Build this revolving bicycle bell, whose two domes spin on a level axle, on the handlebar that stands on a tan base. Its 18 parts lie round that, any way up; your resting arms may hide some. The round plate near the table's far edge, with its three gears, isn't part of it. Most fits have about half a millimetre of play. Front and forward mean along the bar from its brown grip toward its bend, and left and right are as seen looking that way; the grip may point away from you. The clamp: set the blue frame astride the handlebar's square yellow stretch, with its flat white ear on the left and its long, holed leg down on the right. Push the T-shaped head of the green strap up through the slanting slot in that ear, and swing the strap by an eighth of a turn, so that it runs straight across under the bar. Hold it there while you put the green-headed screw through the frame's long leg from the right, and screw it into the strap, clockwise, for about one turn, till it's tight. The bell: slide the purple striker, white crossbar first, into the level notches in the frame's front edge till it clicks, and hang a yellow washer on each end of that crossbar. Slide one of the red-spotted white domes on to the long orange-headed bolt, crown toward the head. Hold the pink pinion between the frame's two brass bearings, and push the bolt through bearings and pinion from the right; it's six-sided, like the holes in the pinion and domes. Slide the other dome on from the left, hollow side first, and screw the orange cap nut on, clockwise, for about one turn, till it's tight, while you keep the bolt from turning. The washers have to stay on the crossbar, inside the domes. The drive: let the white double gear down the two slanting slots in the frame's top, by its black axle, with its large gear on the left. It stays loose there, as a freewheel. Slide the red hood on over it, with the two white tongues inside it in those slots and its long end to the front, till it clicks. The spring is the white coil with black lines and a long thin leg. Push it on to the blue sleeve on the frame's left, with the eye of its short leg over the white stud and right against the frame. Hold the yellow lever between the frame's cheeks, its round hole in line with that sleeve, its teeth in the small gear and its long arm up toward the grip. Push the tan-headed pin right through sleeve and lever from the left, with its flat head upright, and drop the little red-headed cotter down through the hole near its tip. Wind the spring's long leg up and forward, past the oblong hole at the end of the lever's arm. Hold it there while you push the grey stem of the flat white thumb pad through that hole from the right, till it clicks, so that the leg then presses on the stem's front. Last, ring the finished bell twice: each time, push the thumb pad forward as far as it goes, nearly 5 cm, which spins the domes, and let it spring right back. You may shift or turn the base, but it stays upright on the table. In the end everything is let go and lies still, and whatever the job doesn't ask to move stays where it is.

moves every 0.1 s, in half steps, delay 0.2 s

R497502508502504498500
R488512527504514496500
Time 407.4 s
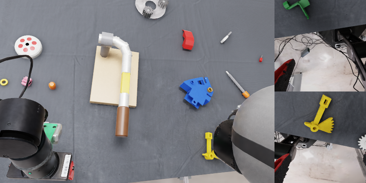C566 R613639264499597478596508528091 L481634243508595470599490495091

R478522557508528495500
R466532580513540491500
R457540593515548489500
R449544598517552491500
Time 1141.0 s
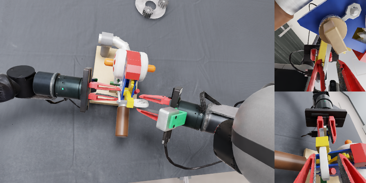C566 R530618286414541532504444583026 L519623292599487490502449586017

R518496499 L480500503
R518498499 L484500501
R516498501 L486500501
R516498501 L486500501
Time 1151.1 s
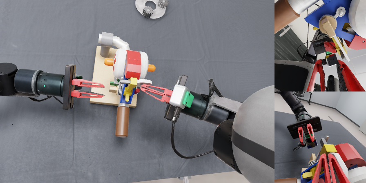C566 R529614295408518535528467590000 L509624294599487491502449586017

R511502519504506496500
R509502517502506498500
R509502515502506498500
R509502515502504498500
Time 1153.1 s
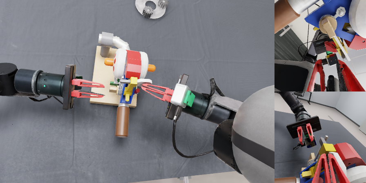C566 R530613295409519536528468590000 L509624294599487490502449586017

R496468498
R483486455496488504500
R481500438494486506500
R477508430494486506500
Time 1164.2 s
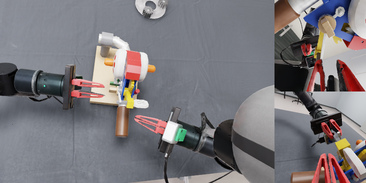C566 R528622278409518536529467590000 L509624294599487490502449586017

R502500504
R502500504
hold
hold
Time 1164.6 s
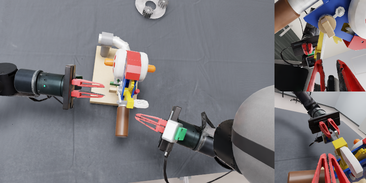C566 R528622279409518537530466589000 L509624294599487491502449586017

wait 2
R505498510
R510496521500500498500
R514494525
R510486525
R504482522
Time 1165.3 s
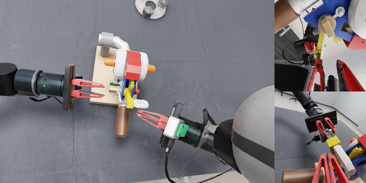C566 R530621282409518538530465589000 L509624294599487491502449586017

R502474522
R502476526
R504478530506504500500
R502478528506502500500
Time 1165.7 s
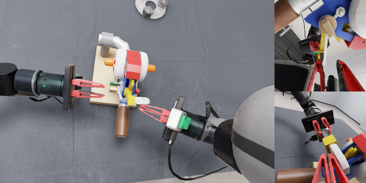C566 R530619285409520536529467590000 L509624294599487491502449586017

R500482526
R502486526
R502488524
R502490522
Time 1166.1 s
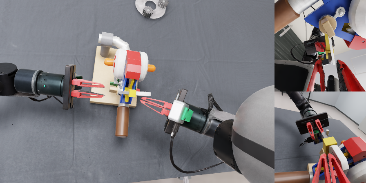C566 R530617289409519537529466589000 L509624294599487491502449586017

R503492520
R503492518
R503494518
R503494518
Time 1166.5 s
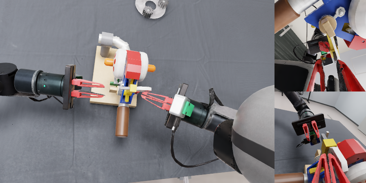C566 R530615291409519537529466589000 L509624294599487490502449586017

R503496518
R503496518
R503498518
R503498518
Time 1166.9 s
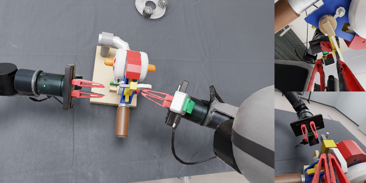C566 R530615292409519536529466590000 L509624294599487490502449586017

R503498518
R503498518
R505500516
R505500516
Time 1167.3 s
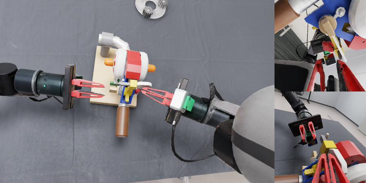C566 R530614293409519536529466589000 L509624294599487490502449586017

R505500516
R505500518
R505500516
R505500518
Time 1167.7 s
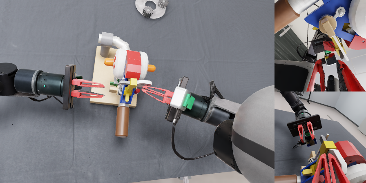C566 R530614294409519536528466589000 L509624294599487490502449586017

R505500518
R505500518
R505500520
R505502518502506498500
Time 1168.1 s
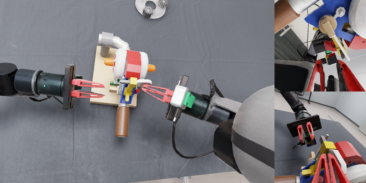C566 R530614295408519535528466590000 L509624294599487490502449586017

R505502518502506498500
R505502518502506498500
R505502518502506498500
R505502518502506498500
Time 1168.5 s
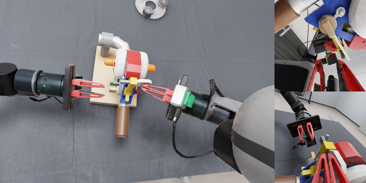C566 R530614295408519535528466590000 L509624294599487490502449586017

R505502516
R505502514
R505502514
R505502514
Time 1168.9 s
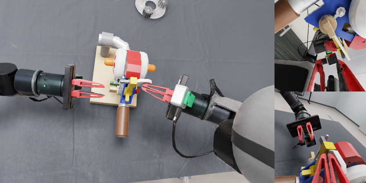C566 R530614295408519536528466590000 L509624294599487490502449586017

R505502514
R505502514
R505502514
R505502514
R505502514
R505502514
R505490512
R503480510
R503468508
R501474508506502502500
R501472508506502502500
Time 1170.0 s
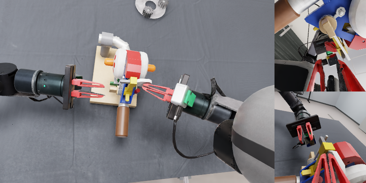C566 R530612295409520536529467590000 L509624294599487490502449586017

R495474482496496502500
R494470475496494502500
R490478469498490502500
R490490471496490502500
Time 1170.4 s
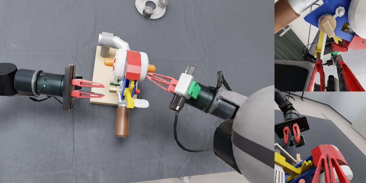C566 R532607301412519543534463586000 L509624294599487490502449586017

R490498471496490504500
R490498471496492504500
R492498471496492502500
R492498471496492502500
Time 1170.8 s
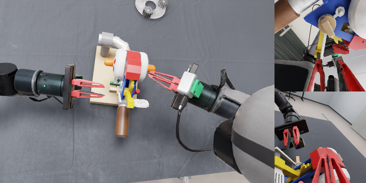C566 R532606300412519543534462586000 L509624294599487490502449586017

R492500477496492502500
R495500486
R496500494
R498500496
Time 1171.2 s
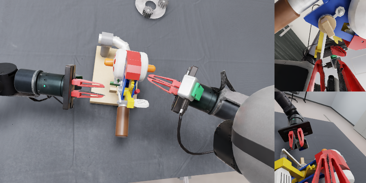C566 R531606298410519540531464588000 L509624294599487490502449586017

hold
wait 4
R510496497500500500540
R521494494500502500540
R526492496500502500538
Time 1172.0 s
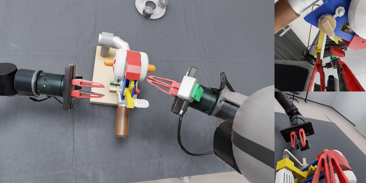C566 R531605296410518538530465588011 L509624294599487490502449586017

R528496502500504498518
R526496502500504498506
R522494500
R520494501
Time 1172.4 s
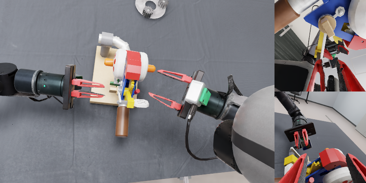C566 R535604294410519538530465589048 L509624294599487491502449586017

R520496503
R518496503
R516496503502502500500
R514496503
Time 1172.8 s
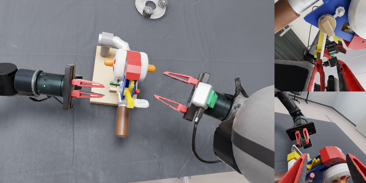C566 R538603293410519538530465589048 L509624294599487491502449586017

R514498503
R512496503
R512496503
R512496503
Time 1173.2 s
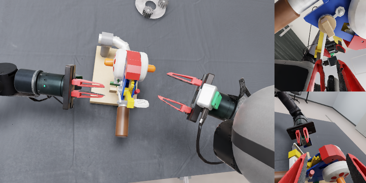C566 R539603292410519538530465589048 L509624294599487491502449586017

R512496503
R510496503
R510496505
R510496505
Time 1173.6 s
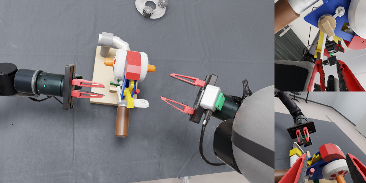C566 R541602292410519538530465589048 L509624294599487491502449586017

R508496505
R508496505
R508496505
R510498503
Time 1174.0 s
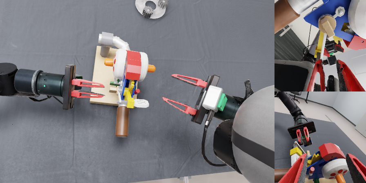C566 R541602291410519538530465589048 L509624294599487491502449586017

R510498503
R510498505
R510496505
R508496505
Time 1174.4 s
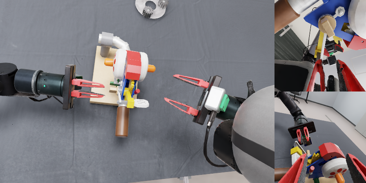C566 R542602291410519539530465588048 L509624294599487491502449586017

R506498504
R506498504
R504498504
R504498504
R504498504
R502500504
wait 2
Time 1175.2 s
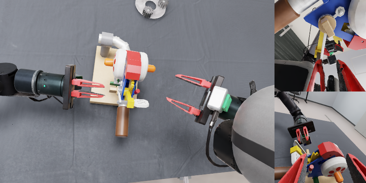C566 R544601291410519539531465588048 L509624294599487491502449586017

hold
hold
hold
hold
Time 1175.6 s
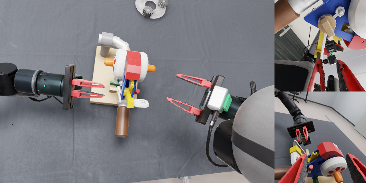C566 R544601291410519539531464588048 L509624294599487491502449586017

hold
hold
hold
hold
